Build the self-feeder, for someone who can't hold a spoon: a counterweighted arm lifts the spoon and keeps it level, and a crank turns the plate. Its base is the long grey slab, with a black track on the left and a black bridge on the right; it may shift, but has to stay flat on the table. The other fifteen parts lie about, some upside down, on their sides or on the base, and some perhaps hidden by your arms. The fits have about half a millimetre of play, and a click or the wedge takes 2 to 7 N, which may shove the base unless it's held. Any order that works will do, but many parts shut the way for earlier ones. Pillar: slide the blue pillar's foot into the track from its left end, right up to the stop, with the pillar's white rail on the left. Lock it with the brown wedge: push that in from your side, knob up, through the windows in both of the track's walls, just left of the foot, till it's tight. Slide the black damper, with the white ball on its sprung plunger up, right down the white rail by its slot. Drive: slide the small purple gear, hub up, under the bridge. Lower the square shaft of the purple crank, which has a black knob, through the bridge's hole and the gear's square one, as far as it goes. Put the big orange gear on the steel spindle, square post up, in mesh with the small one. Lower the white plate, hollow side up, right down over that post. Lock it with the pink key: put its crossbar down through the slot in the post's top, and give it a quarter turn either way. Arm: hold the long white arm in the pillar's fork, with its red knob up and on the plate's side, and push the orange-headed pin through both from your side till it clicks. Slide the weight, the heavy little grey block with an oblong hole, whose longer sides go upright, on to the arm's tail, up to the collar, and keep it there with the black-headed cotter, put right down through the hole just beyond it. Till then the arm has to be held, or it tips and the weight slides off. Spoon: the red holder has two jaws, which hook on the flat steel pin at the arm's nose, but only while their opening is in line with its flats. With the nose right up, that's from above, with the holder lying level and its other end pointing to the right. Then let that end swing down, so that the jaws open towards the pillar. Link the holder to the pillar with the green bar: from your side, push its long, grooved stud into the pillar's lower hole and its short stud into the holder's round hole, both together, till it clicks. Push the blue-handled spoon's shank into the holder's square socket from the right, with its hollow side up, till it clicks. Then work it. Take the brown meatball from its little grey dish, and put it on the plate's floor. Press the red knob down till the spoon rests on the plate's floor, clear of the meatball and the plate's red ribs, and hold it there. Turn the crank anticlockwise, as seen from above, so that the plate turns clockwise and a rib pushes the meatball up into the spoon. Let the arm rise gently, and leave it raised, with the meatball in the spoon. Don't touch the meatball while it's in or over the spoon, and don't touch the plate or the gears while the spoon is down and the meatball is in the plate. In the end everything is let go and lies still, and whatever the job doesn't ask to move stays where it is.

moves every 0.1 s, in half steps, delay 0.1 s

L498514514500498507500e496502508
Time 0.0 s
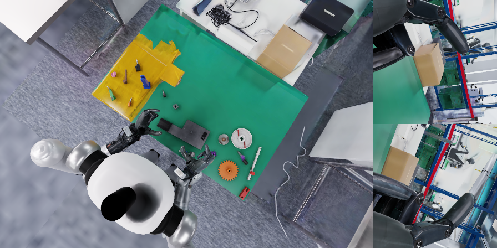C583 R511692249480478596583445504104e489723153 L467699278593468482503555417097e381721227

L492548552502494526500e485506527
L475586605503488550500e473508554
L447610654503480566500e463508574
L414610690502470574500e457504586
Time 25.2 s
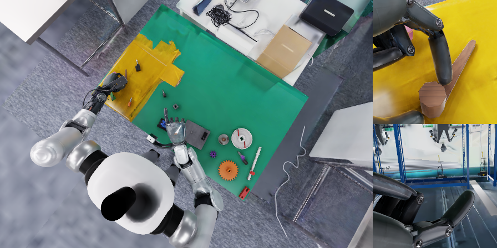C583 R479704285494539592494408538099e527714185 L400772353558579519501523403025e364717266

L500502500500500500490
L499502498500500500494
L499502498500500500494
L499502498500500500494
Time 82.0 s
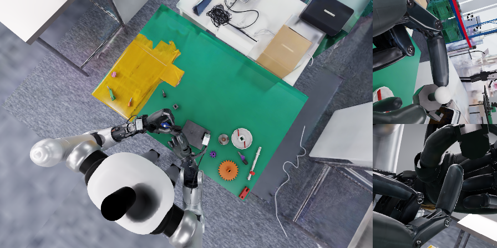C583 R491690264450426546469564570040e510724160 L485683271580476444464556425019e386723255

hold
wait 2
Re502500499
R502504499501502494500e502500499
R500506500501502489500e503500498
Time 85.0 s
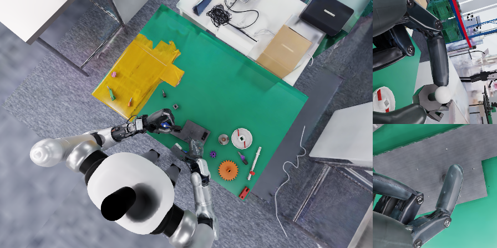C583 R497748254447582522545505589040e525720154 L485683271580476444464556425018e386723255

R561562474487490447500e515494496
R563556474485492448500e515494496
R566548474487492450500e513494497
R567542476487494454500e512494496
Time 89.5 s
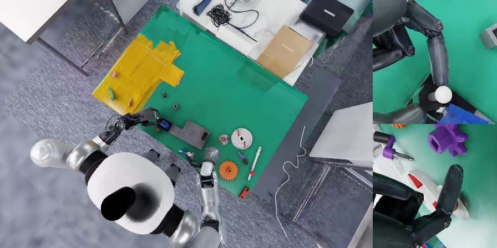C583 R535771239534594494531495595040e532717152 L460753289574556463459494409018e375722235

L509502498
L509502498
L506502498
L506502498
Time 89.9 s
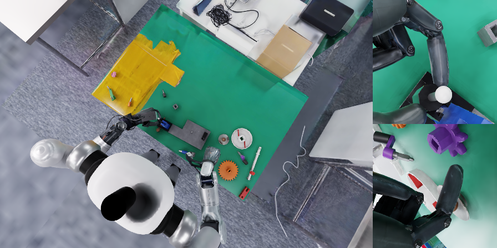C583 R535771239534594494531495595040e532717152 L461754288574556463459494409018e376723235

L509504498502500499500
L509504498
L507502500e495500509
Le492500509
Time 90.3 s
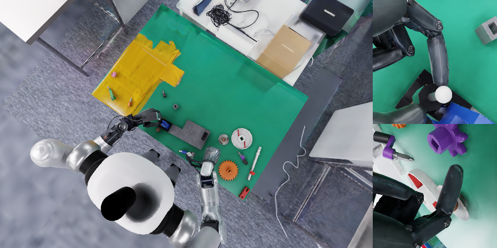C583 R535771239534594494531495595040e532717152 L462755288574556463459495409018e377723235

hold
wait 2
L500502500
L500504500
L500506500
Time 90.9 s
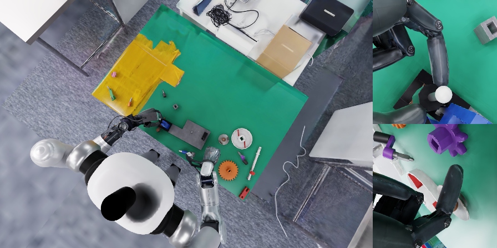C583 R535771239534594494531495595040e532717152 L462755288574556463459495409018e376723236

L501506502502500499500
L500504500
L498504497
L496504495
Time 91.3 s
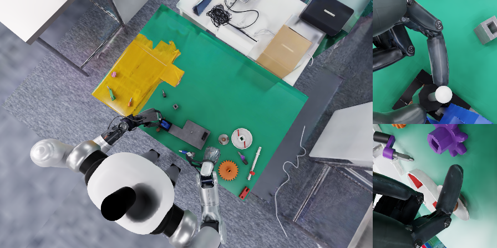C583 R535771239534594494531495595040e532717152 L462756288575556464459496409018e376723236

L495504494
L497502492
L497504492
L498506494508502497500e486498505
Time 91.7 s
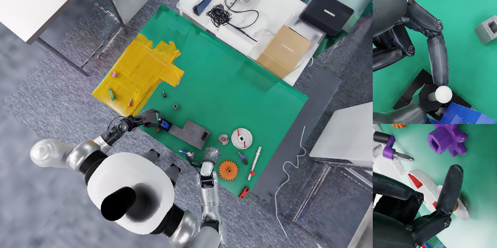C583 R535771239534594494531495595040e532717152 L462756288575556464459496409018e375723235

L499508496514502492500e485498507
L498508497509502495500
L498506497
hold
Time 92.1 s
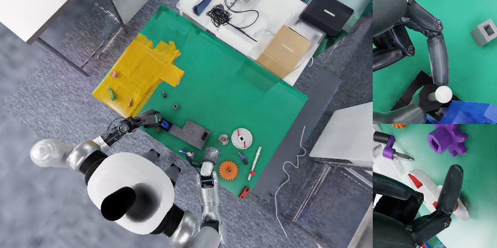C583 R535771239534594494531495595040e532717152 L462757287577555467458504409018e374722236

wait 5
L498506497508500497500
L499510496514500492500
L499512498509500495500
L500510500
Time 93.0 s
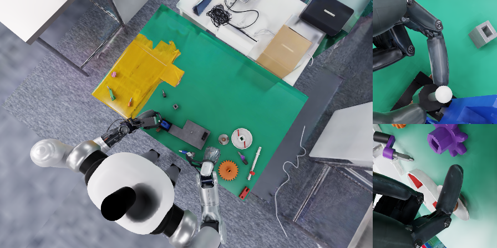C583 R535771239534594494531495595040e532717152 L462758287578555470458510410018e373722235

L501508502
L501506502
L501506502
L501506502
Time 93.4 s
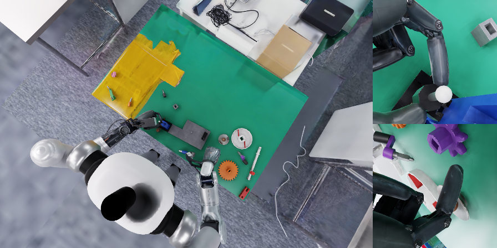C583 R535771239534594494531495595040e532717152 L461760286578555470458511410018e373722236

L501508502
L502506503
L502506503
L502506503
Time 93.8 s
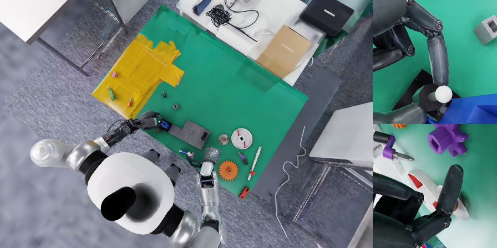C583 R535771239534594494531495595041e532717152 L461762286578555470458510410018e374722236

L502508503
L502506503
L501506502
L498504501
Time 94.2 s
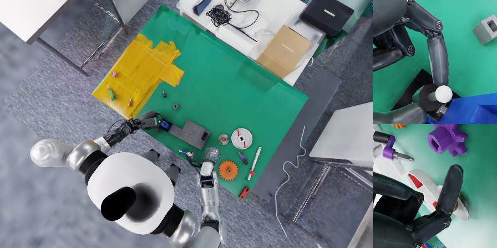C583 R535771239534594494531495595041e532717152 L462762286579554470458511410018e374723236

L498504501
L500504500
L500504500
L498504501
L498504501
L500504500
L500504500
L498504501
L498504501
L500504500
L500504500
L498504501498500501525
L498504501498500501525
L500502500498500501515
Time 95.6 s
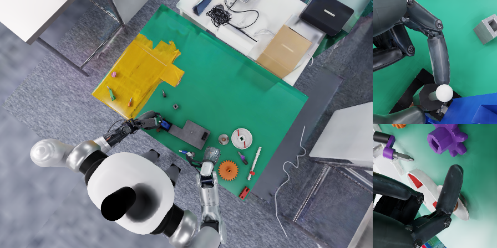C583 R535771239534594494531495595041e532717152 L462763286578555470458511410028e374723236

L502496503
L502496503
L501496502
hold
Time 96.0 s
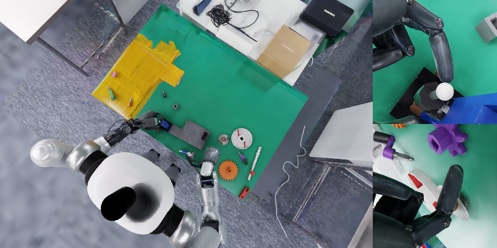C583 R535771239534594494531495595041e532717152 L462763286578555470458510410035e374723236

L491492505
L480488507
L482492506
L481492505
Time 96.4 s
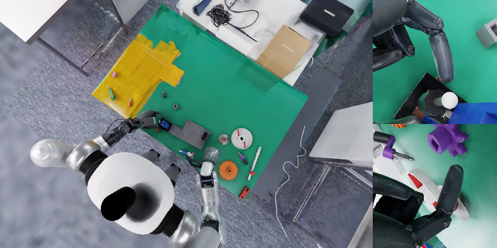C583 R535771239534594494531495595041e532717152 L460761287578555470458510410035e372722237

L478488507
L482492506
L484490505
L479488506
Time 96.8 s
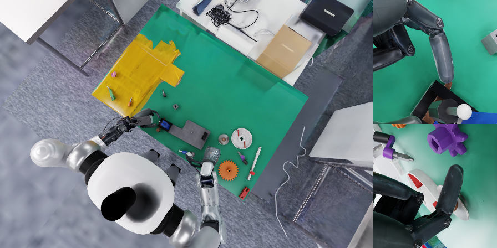C583 R535771239534594494531495595041e532717152 L456759289578555470458510410035e370722237

L482490506
L481490505
L478488507
L484494505
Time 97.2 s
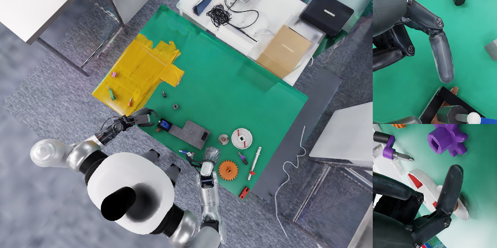C583 R535771239534594494531495595041e532717152 L453757290578554470458510410035e367721237

L484492505500500500520
L479488506500500500520
L482492506501500502512
L493498500
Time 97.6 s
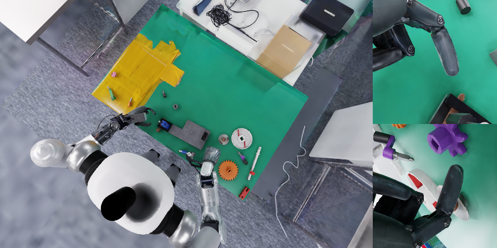C583 R535771239534594494531495595041e532717152 L449754292578554470458511410052e364720237

hold
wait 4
L491506515502498503500e501500504
L467524558514498515500e501502524
L432540615525496529500e503504553
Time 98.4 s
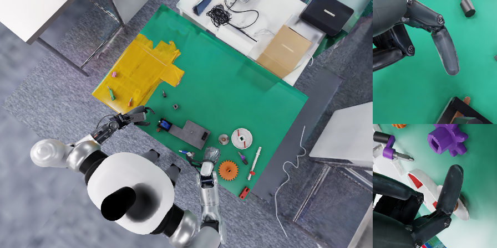C583 R535771239534594494531495595041e532717152 L447756294577558471458511410053e363720238

L394544667529490538500e506504576
L360536698528486544500e508498592
L334518708524480545500e508490602
L319496697516474541500e506482604
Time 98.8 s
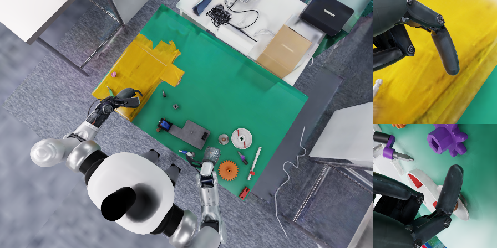C583 R535771239534594494531495595041e532717152 L423765327557581489459516410053e364720253

L317482668507472532500e505476599
L334472632499472521500e505472589
L365472593493474510500e504470575
L405474560492480503500e503476556
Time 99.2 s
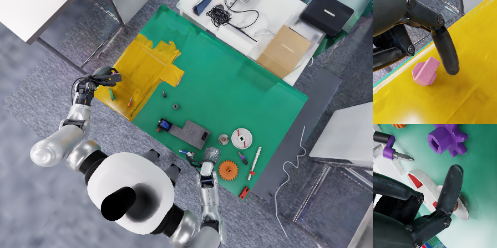C583 R535771239534594494531495595041e532717152 L387762357539592499473510404053e365716271

L447484533496488498500e502484532
L483492513499494498500e503494513
hold
hold
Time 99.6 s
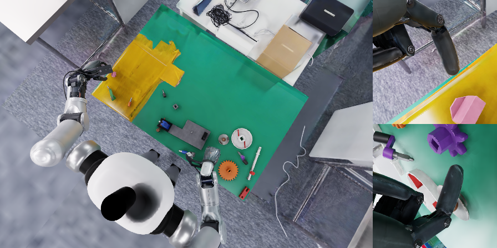C583 R535771239534594494531495595041e532717152 L377760363538593499481507402053e365713278

hold
hold
R512504499
R522510499
R519508498
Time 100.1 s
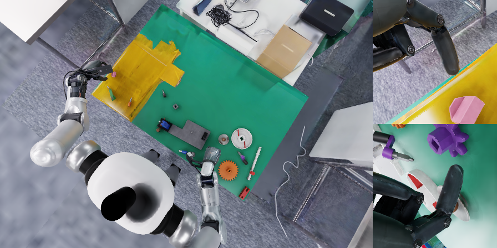C583 R536772239534594494531495595041e532717152 L377760363538592500481507402053e365713278

R517508499
R517508499
R519508498
R517508499500500500488
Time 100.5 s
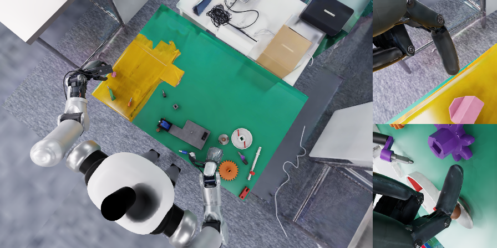C583 R540773239534594494531495595041e534717152 L377760363538592500481507402053e365713278

R517508499500500500488
R517508499500500500495
R514506499
R507504500500500500489e512494503
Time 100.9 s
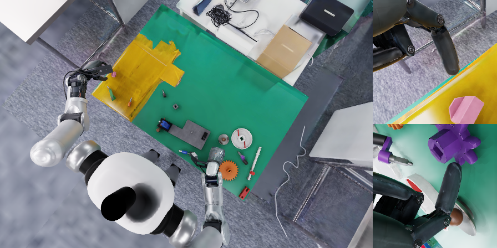C583 R543775238534594494530495595033e535716152 L377760363538592500481507402053e365713278

R503504500500500500489e511494504
R503504500499500498485
R500504497500500500490
R499502498500500500494
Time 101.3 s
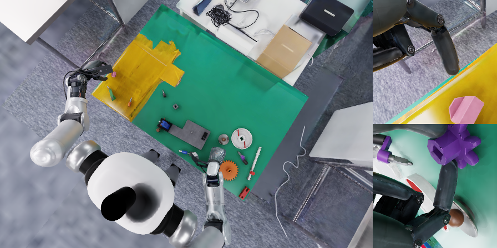C583 R544775239534594495531494595019e536715153 L377760363538592500481507402053e365713278

R499502498500500500494
R499502498500500500494
R499490498500500500504
R499478498
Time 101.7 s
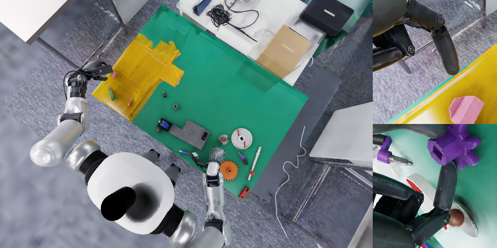C583 R544775239534594495530494595019e537715152 L377760363538592500481507402053e365713278

R500470500
R501470502
R501482502
R503492500
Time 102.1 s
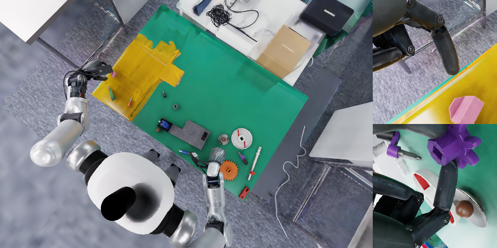C583 R543770238534594495530494595019e538714151 L377760363538592500481507402053e365713278

hold
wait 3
R493492508498486501500
R487488515498474501500
R491488515500480497500
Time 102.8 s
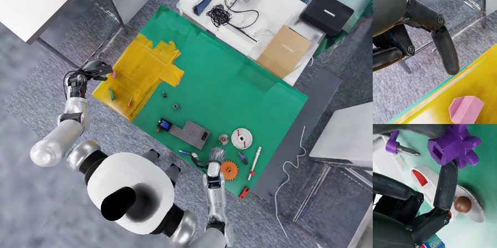C583 R542769239533594496524495597019e539714152 L377760363538592500481507402053e365713278

R488492514500482497500
R479496516500476500500
R481496517500476500500
R481498515499478498500
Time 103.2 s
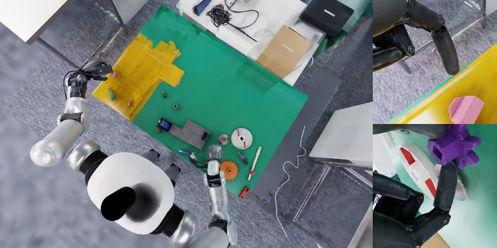C583 R539768242534594501509495599019e542712154 L377760363538592500481507402053e365713278

R478500517499476498500
R477500515500476500500e520486523
R477500515500476500500e521484524
R478502514499476498500
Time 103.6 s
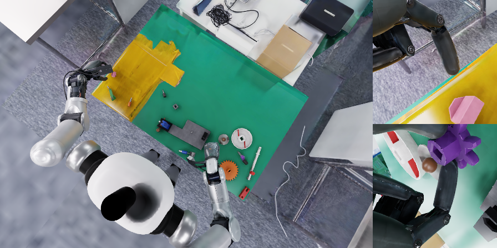C583 R534768245533594506493496600019e545710158 L377760363538592500481507402053e365713278

R478502514500476500500
R477502515500476500500
R479504516500478500500
R479502516500478500500
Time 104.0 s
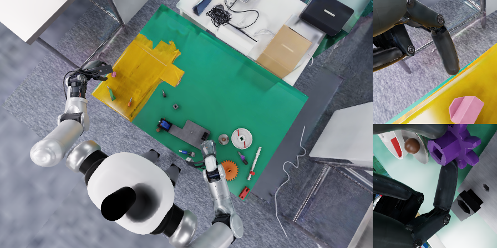C583 R530768247532594511476497597019e547708162 L377760363538592500481507402053e365713278

R487502510500486500500e513486520
R490502510502486499500e513486520
R493502510500482497500
R489502511499482498500
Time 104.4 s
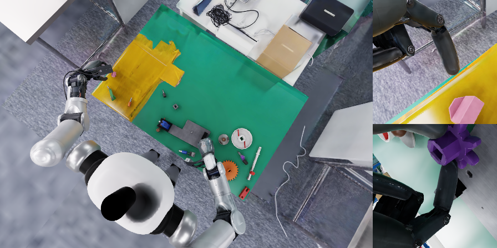C583 R527769249530594514465497594019e549706166 L377760363538592500481507402053e365713278

R487502513500484500500
R492502509500490500500
R493502508500490500500
R495502509500486500500
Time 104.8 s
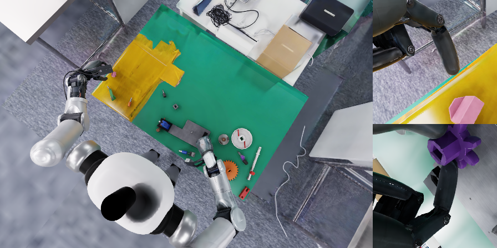C583 R525770251529594517457497590019e549705169 L377760363538592500481507402053e365713278

R496502511500486500500
R496502511500488500500
R495502509500490500500
R495502509500490497500
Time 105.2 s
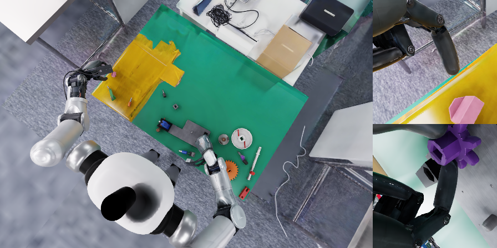C583 R524770252527594519449497586019e549705172 L377760363538592500481507402053e365713278

R495500506500492497500
R496502508500492500500
R499504508500490500500
R502504509500490500500
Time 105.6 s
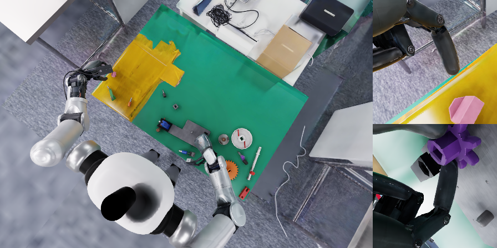C583 R524771254527594520445498583019e548704174 L377760363538592500481507402053e365713278

R499502508500490500500
R499502508500490500500
R499504508500490500500
R502504509500490500500
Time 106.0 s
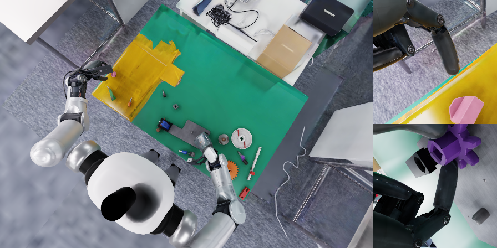C583 R524771255525594522439498579019e548704177 L377760363538592500481507402053e365713278

R499502506500494500500
hold
hold
hold
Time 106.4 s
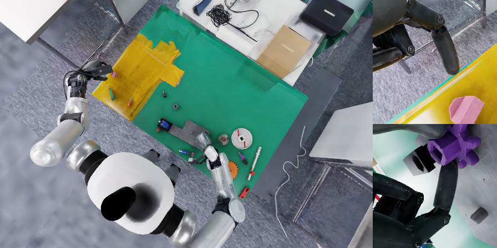C583 R524772256524594522437498578019e548703178 L377760363538592500481507402053e365713278

R500502503
R502502506
R503504508
R503504508502500499500
R502502503
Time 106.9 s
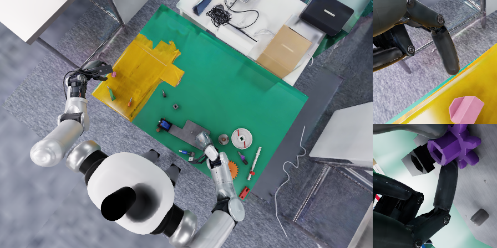C583 R524772257524594523437498577019e547703179 L377760363538592500481507402053e365713278

hold
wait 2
R504500505
R506500508
R505498509
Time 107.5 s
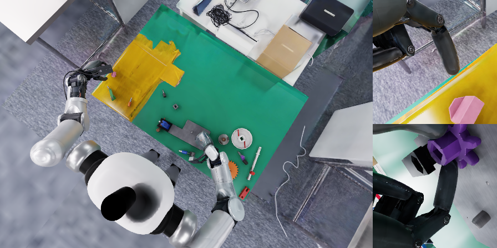C583 R525773258525594523437498577019e547703180 L377760363538592500481507402053e365713278

R503498510
R502500506
R502500506
R503500508
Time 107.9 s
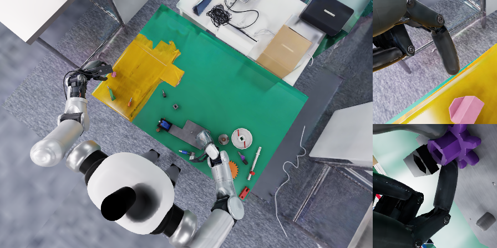C583 R526773259525594523437498577019e546703181 L377760363538592500481507402053e365713278

R503498510
R502498506
R502498506
R503500508
